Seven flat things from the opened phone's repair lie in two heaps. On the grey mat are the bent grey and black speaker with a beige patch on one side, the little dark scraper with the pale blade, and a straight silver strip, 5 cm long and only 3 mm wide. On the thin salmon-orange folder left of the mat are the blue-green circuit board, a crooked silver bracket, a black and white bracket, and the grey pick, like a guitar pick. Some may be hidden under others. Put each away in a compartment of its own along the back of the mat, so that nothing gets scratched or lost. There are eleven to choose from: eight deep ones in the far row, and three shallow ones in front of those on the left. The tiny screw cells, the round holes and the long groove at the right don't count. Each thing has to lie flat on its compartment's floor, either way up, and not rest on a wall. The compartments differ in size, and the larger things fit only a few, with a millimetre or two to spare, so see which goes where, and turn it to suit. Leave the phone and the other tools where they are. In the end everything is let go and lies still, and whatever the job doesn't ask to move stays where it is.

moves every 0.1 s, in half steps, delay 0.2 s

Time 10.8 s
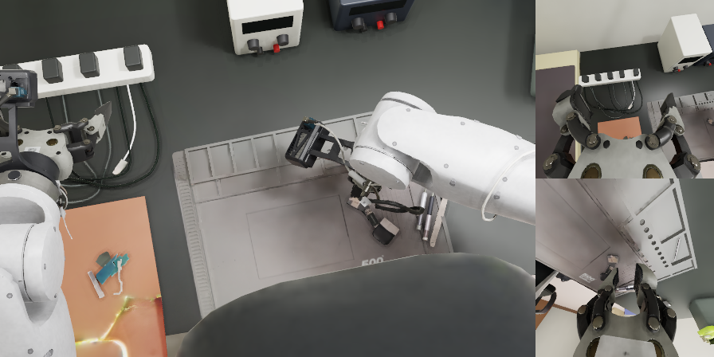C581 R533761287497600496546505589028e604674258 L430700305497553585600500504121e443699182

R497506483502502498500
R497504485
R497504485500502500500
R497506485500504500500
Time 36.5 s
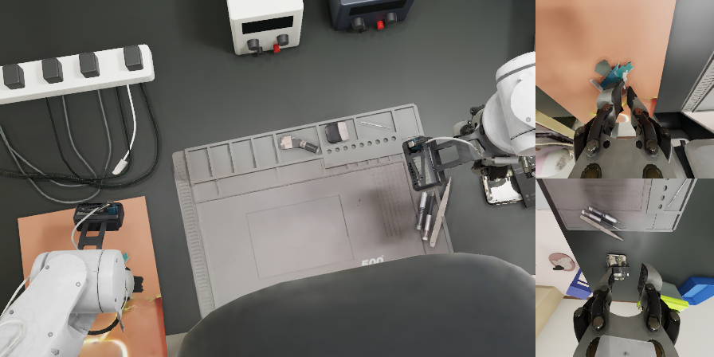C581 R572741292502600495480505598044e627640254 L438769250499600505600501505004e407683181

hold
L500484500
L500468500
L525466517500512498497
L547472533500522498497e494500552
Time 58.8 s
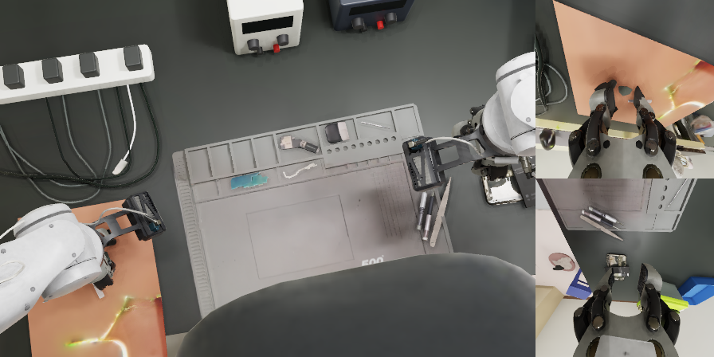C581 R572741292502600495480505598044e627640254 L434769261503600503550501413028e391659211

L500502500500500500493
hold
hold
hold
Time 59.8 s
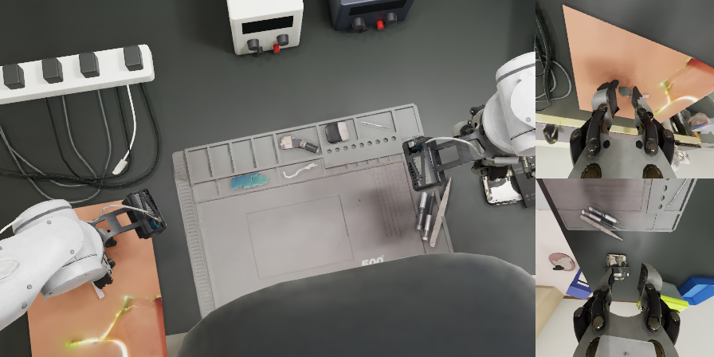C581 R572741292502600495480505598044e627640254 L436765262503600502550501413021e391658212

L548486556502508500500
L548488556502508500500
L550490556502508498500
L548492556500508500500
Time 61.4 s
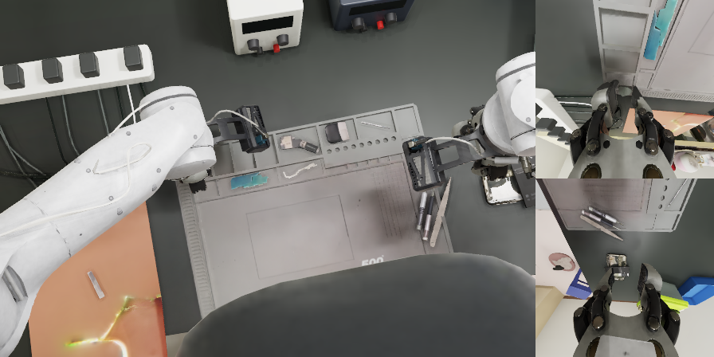C581 R572741292502600495480505598044e627640254 L471764297504600502532501405021e422668240

L508506512
L508506512
L504502509
L501504504
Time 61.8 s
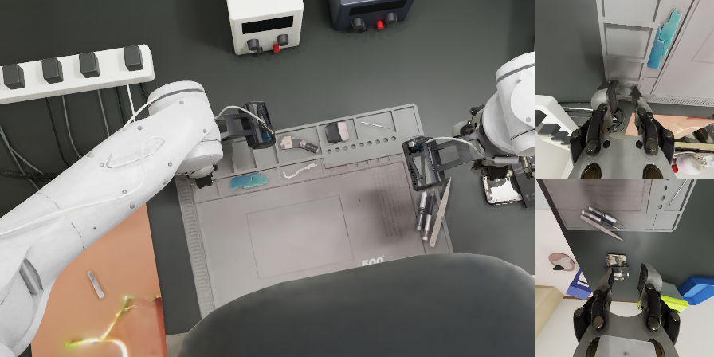C581 R572741292502600495480505598044e627640254 L473766299504600502531501405021e426669242

L500506502
L500504500
hold
hold
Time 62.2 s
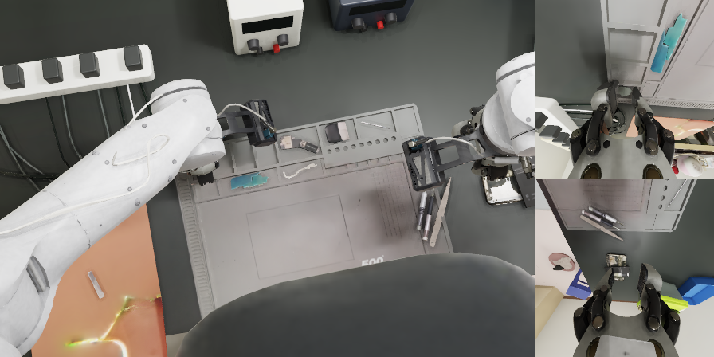C581 R572741292502600495480505598044e627640254 L473767300504600503531501405021e427669242

hold
L500500500500502500514
L500500500500502500505
L500498500
L500496502
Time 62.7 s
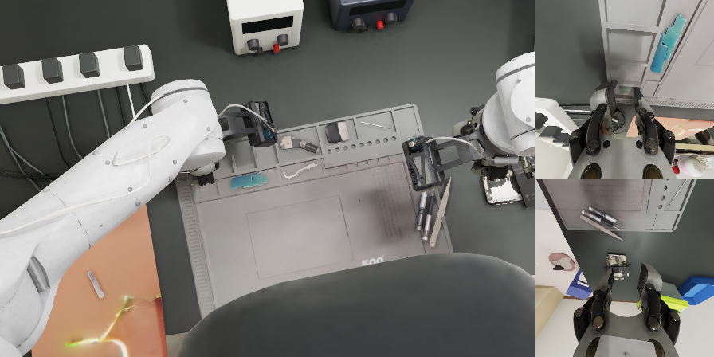C581 R572741292502600495480505598044e627640254 L473768300504600502530501405027e427669242

L500480502
L500464500
L499470506
L497488507
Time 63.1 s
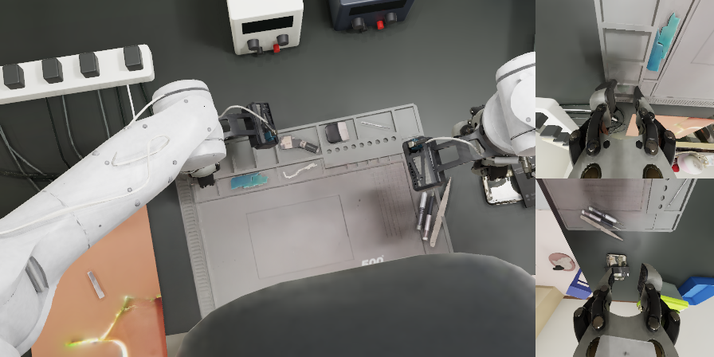C581 R572741292502600495480505598044e627640254 L474766299504600501529500404026e427669242

L497496504
L497496504
L497496504
L497496504
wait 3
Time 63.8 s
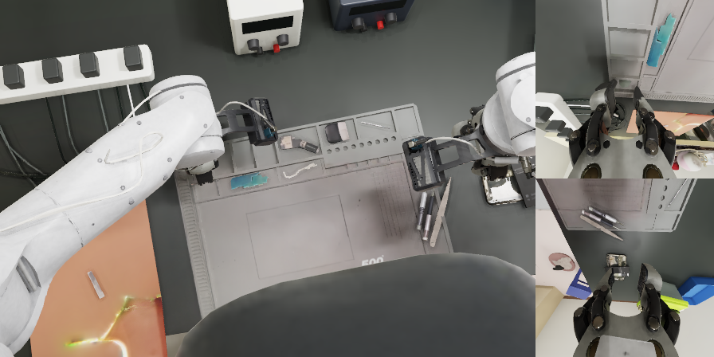C581 R572741292502600495480505598044e627640254 L474763299504600502529501404026e425668243

hold
L490496488500514500486
L480492476500530500486
L464492463500536500492
L458492453500536500500
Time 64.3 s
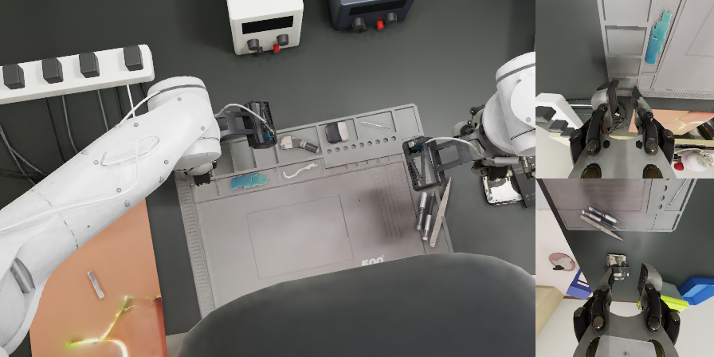C581 R572741292502600495480505598044e627640254 L473762298505600502523501403018e423667242

L454494451500536502500
L457496449500536502500
L455498449500536500500
L453498446500536500500
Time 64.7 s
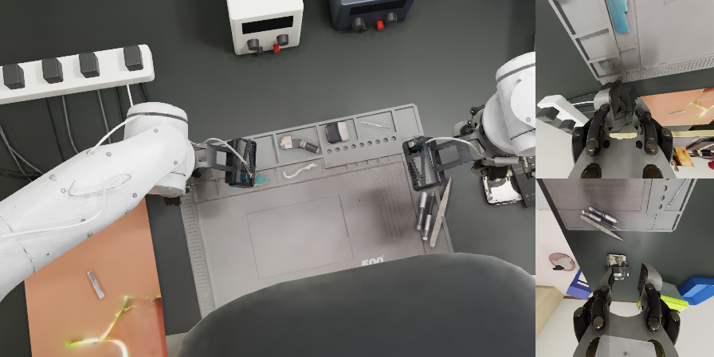C581 R572741292502600495480505598044e627640254 L465760289505600501496502400013e412663237

L453498446500534502500
L457500447498534502500
L457500447498536500500e463456483
L455500449498536500500e464450485
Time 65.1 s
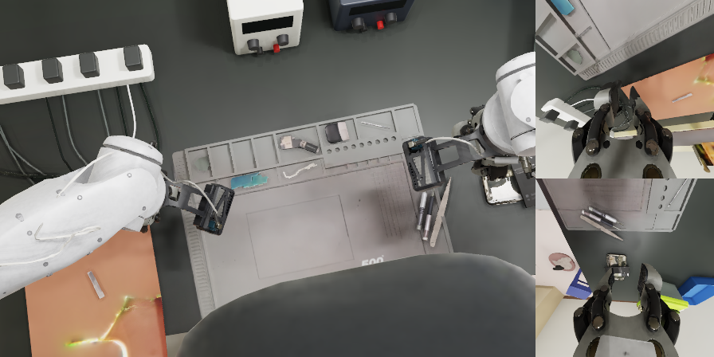C581 R572741292502600495480505598044e627640254 L456759278505600501470502405013e402658230

L449500449499536504500
L451502446500536502500
L454502444498534502500
L451502446498534502500e478452488
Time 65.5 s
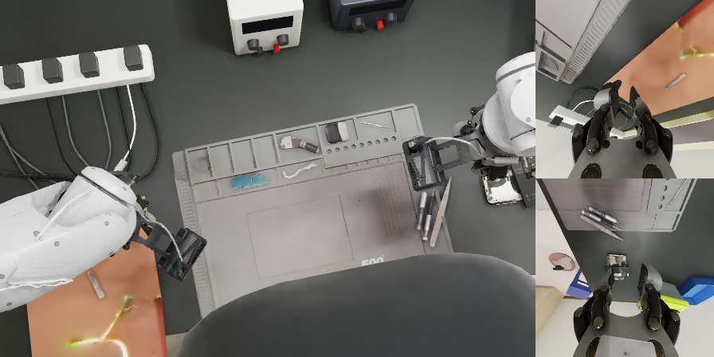C581 R572741292502600495480505598044e627640254 L448759268505600500446503416013e395650226

L472502466498520502500e491460504
L471502470497518504500
L473502470500522500500
L470504466500520500500
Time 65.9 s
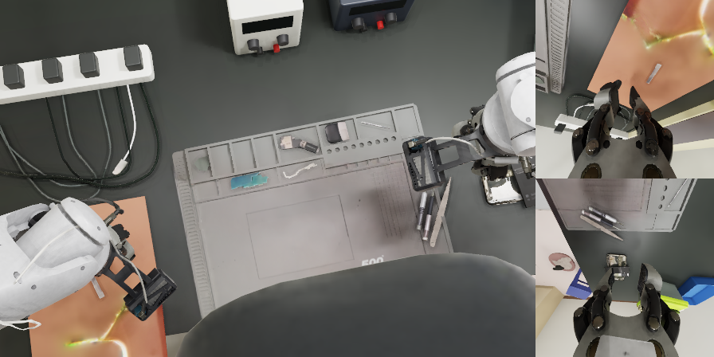C581 R572741292502600495480505598044e627640254 L441760259504600498430502428013e391643223

L482504478500512502500e497478504
L487504481498510502500e502480513
L487504483498514502500
L485506483498512500500
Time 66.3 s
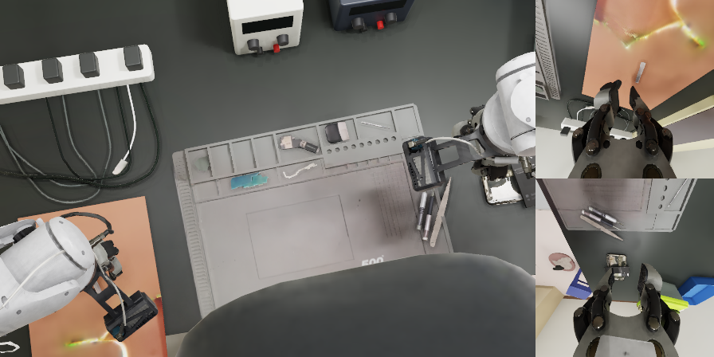C581 R572741292502600495480505598044e627640254 L436760254504600498423502436013e389640221

L489506484500508500500
L487506485500508502500
L489506484498508500500e503488507
L488504486498508500500e502486509
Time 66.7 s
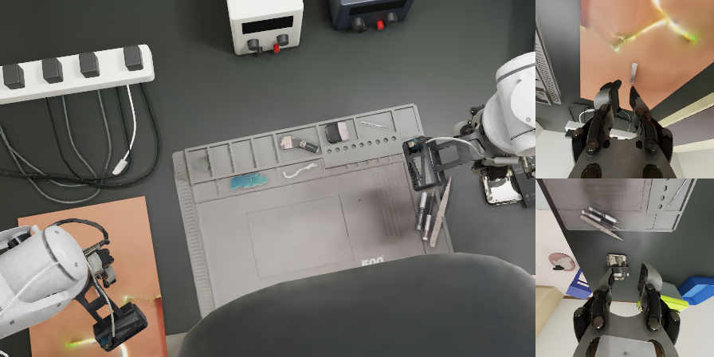C581 R572741292502600495480505598044e627640254 L434761251504600498418502443013e389637221

L490504488500508502500
L497502493
L499502496
hold
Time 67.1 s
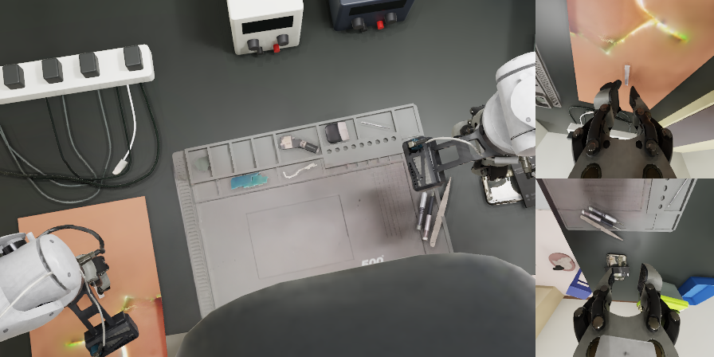C581 R572741292502600495480505598044e627640254 L432761249504600498415502447013e389636222

hold
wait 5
L500512500
L500522500
L500524498
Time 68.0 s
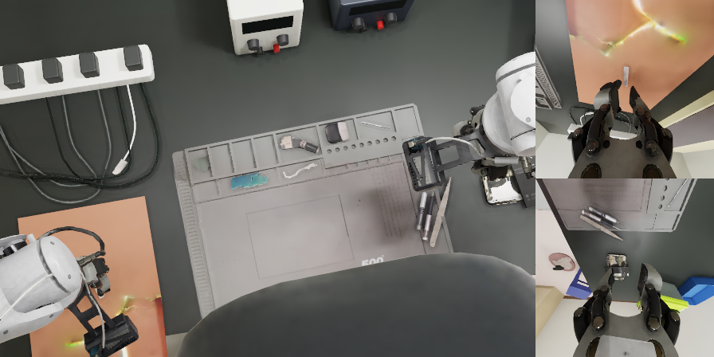C581 R572741292502600495480505598044e627640254 L432762249504600498415502448013e389636222

L502520500
L502514500
L502512500
L502514500
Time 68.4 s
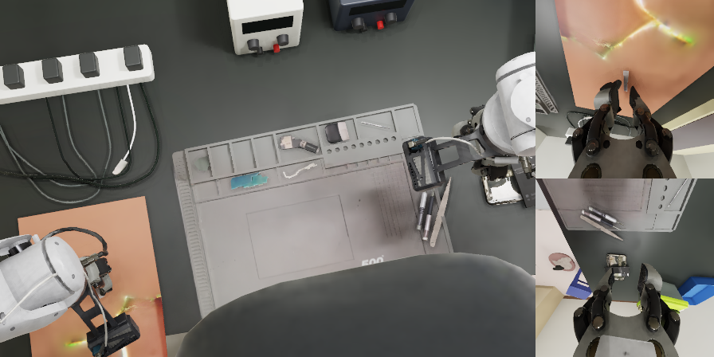C581 R572741292502600495480505598044e627640254 L432766249503600497415501448013e390638224

L502514500
L502514500
L502510500
hold
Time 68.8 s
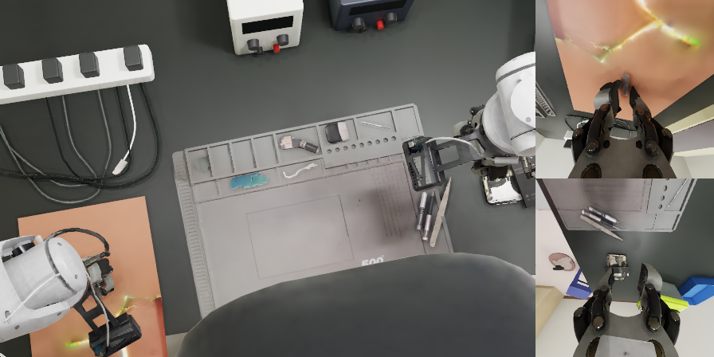C581 R572741292502600495480505598044e627640254 L432769249503600497415501448013e391640225

hold
hold
L500502500500500500487
L502504500500500500487
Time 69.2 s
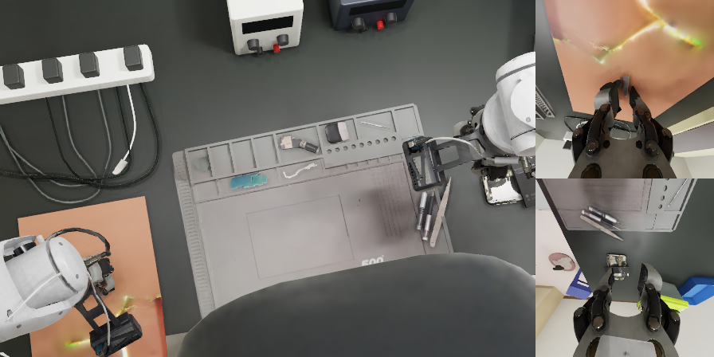C581 R572741292502600495480505598044e627640254 L432769249503600497415501448013e392640225

L502504498500500500495
L502502498500500500495
L500502498500500500495
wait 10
L500486498
L500468498
L521466518
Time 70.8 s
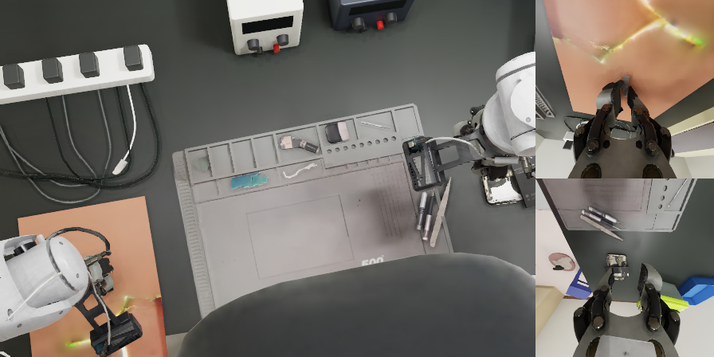C581 R572741292502600495480505598044e627640254 L432769249503600497414501448006e392640226

L542474536500496500495
L558482550
L557486552
L553490551500498500495
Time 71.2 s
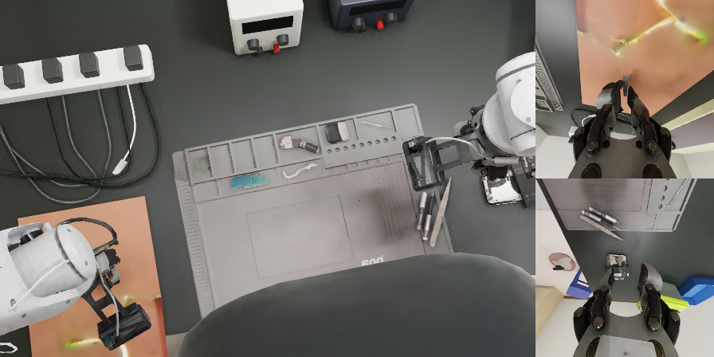C581 R572741292502600495480505598044e627640254 L437764253503600497415501447006e393639227

L554492549
L554496549e544502549
L554496547500498500495e548500550
L551494552
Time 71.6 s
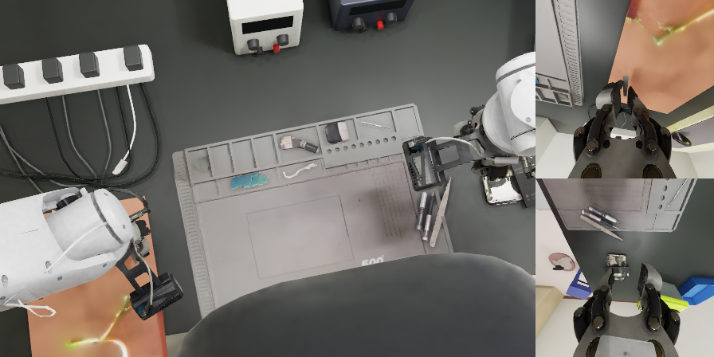C581 R572741292502600495480505598044e627640254 L447762262503600497416501446006e398641234

L551496551502498500495
L553498551
L555500545500496500495e557500541
L556500547e563496543
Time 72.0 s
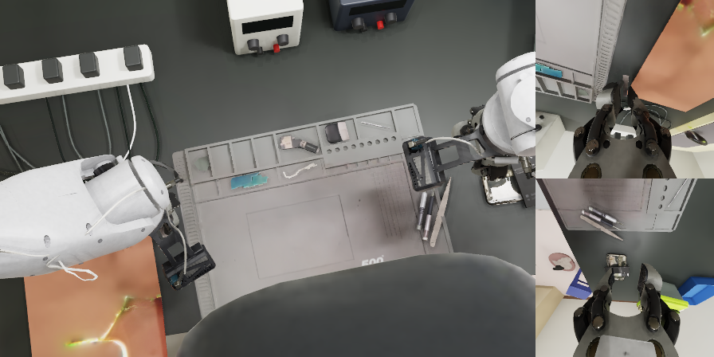C581 R572741292502600495480505598044e627640254 L459761273503600497417501444006e408642244

L551500552
L549502550500498500495
L554502547
L555504545500496500495e568502527
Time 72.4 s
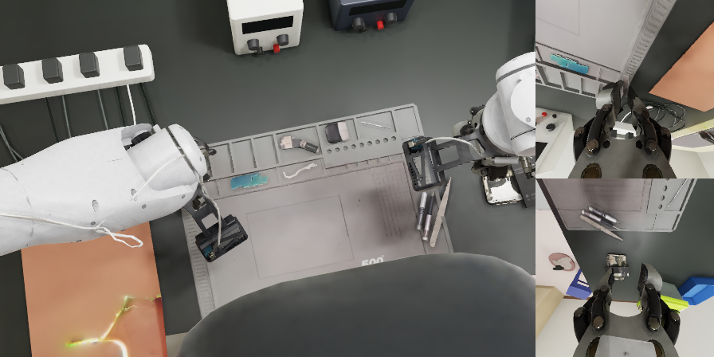C581 R572741292502600495480505598044e627640254 L469761283503600497418501443006e420642252

L555506545e574500526
L544506545
L537506540502498500495
L530510526
